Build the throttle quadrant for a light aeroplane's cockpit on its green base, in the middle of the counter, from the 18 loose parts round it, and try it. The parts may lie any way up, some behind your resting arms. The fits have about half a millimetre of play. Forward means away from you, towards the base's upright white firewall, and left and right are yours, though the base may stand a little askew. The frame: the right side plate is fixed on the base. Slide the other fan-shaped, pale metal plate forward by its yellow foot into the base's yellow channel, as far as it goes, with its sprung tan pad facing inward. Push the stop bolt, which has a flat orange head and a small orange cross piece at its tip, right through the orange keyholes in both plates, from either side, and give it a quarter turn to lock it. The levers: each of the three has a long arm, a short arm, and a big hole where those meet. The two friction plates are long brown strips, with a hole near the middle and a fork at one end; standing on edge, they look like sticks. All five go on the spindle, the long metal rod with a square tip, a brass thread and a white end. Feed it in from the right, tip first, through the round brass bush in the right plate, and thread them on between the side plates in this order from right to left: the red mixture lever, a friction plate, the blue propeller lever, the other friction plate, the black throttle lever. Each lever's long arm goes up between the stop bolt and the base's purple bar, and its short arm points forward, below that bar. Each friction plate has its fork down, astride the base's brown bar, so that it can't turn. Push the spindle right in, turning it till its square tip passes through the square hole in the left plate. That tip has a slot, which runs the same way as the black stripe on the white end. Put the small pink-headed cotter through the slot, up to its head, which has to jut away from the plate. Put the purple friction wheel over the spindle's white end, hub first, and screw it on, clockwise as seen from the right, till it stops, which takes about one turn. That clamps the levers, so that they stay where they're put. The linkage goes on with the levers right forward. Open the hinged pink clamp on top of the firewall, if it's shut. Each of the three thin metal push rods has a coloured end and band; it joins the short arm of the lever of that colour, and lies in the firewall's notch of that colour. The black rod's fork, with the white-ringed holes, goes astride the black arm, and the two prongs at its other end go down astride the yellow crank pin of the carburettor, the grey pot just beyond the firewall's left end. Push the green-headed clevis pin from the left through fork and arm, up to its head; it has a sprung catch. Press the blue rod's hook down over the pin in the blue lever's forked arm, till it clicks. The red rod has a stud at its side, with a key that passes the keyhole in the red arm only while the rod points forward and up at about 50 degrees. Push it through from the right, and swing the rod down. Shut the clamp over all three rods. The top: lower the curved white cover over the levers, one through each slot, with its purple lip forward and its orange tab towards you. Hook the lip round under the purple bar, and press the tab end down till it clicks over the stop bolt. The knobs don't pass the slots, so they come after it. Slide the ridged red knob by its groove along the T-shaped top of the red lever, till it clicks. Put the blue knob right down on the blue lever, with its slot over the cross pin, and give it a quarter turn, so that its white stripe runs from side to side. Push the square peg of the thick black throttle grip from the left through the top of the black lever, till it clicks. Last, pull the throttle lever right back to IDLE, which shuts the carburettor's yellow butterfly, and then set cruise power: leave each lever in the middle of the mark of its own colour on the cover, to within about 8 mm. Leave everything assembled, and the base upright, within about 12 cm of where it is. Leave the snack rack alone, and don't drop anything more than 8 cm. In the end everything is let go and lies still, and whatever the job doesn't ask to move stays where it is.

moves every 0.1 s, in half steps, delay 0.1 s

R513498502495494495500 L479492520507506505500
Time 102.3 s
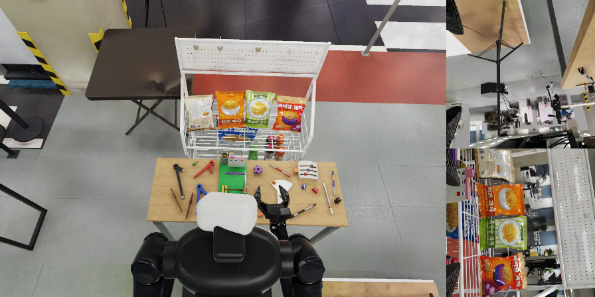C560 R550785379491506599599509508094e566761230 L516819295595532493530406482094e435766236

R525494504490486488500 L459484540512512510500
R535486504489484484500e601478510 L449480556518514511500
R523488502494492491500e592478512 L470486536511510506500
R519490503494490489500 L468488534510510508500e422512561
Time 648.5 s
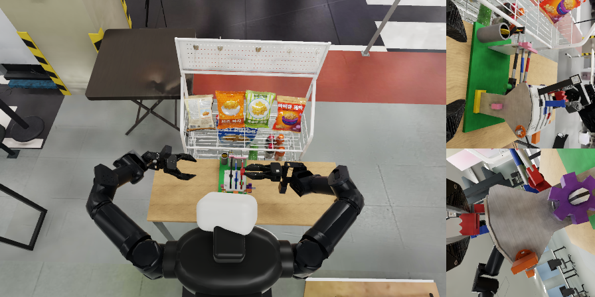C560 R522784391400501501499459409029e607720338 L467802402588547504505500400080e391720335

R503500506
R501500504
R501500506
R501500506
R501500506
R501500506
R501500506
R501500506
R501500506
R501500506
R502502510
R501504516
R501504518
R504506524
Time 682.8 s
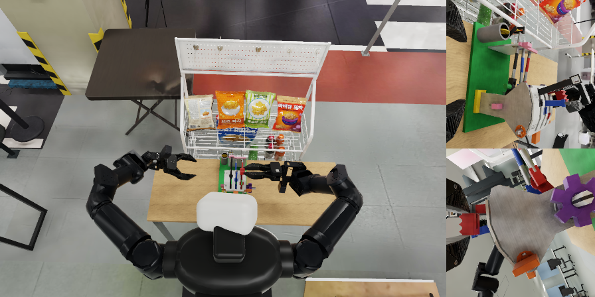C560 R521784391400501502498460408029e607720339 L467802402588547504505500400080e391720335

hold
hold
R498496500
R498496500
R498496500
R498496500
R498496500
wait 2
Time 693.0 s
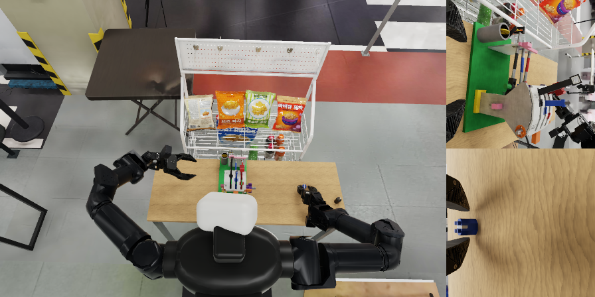C560 R608833392506571570400500508037e630724293 L467802402588547504505500400080e391720335

R494498503
R494498503500498502464
R492498501500498502464
R496498503500500500473
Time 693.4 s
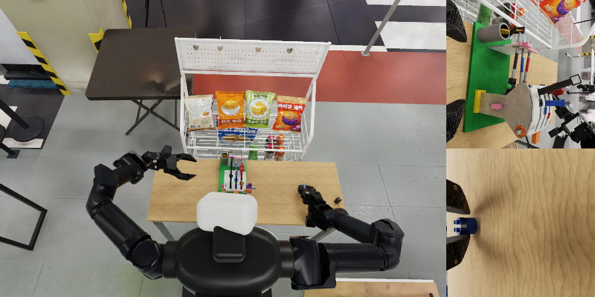C560 R608833392505571570400500508025e630725293 L467802402588547504505500400080e391720335

R496498503500500500479
R494498503500500502479
R494498503500500502479
R494498503
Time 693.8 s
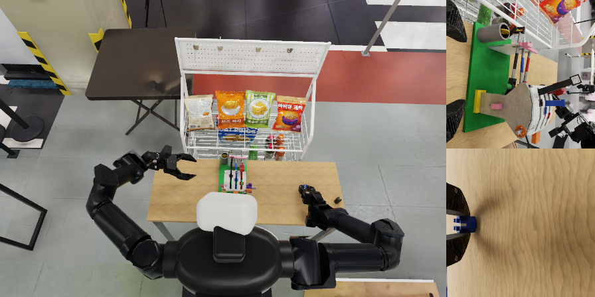C560 R608833392506571570400500508022e630725293 L467802402588547504505500400080e391720335

R494498503
R492498503
R492498503
R494498503
R494498501
R494498501
R494498503
R494498503
R496498503
R496498503
R494498503
R496498503
R496498503
R496498503
R496498503
R496498503
R496498501
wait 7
R500470500
R498440500
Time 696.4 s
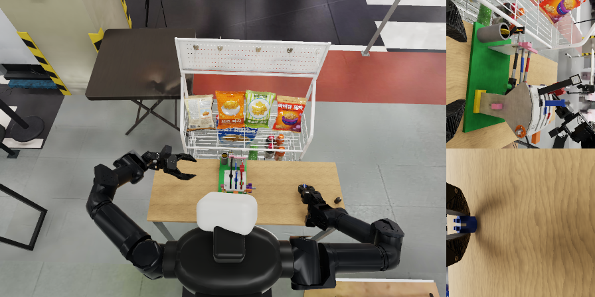C560 R607831392505572570400499508022e630722292 L467802402588547504505500400080e391720335

R477426506
R454432502
R425438500498496500490
R409440501496496501490
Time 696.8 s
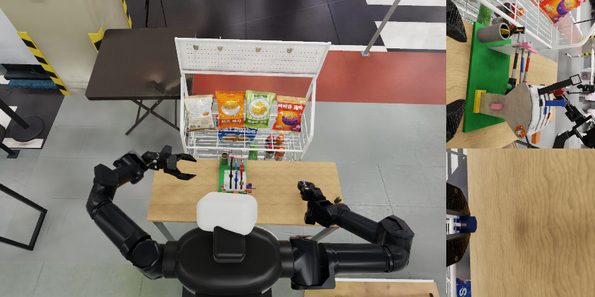C560 R602819392506572569400500508022e632716292 L467802402588547504505500400080e391720335

R397438503
R397440505498498502490
R397442503496496503490
R397438505498496500490
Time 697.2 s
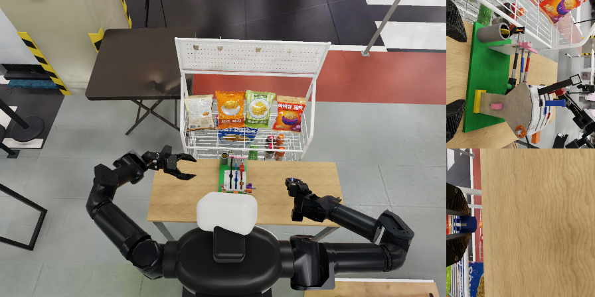C560 R580806392505574567400500507022e631719296 L467802402588547504505500400080e391720335

R399438504498498500490
R397438505498496502490e482530554
R401438506498496502490e475526564
R401440502498496500490
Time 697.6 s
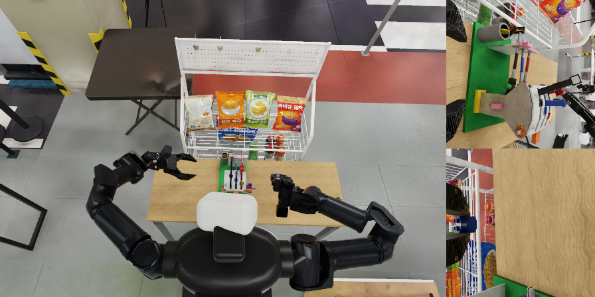C560 R563796392505576565400500507022e627726304 L467802402588547504505500400080e391720335

R401442502498496500490
R401440504498496502490
R403438504498498500490
R405440505498498500490e436510591
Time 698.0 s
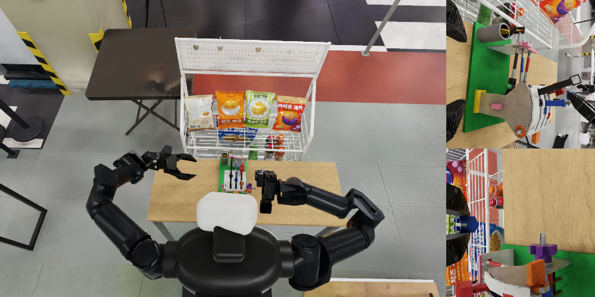C560 R542784391504578562400500506022e618734319 L467802402588547504505500400080e391720335

R403442506498498500490e432490592
R407444505498498500490
R425458504
R450474503498500500490e458472548
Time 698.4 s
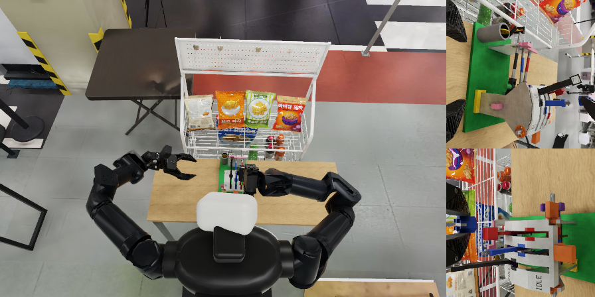C560 R523773391502579561400499504022e604734336 L467802402588547504505500400080e391720335

R464484501e473460540
R472484505
R482492501
R492506499
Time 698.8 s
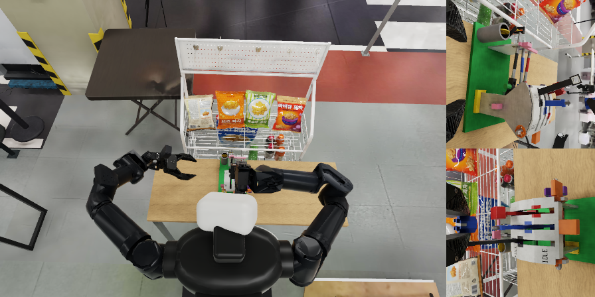C560 R515769391502580560400499504022e598730343 L467802402588547504505500400080e391720335

R498516498e502470510
R498518498e504464509
R502512500
R498514498
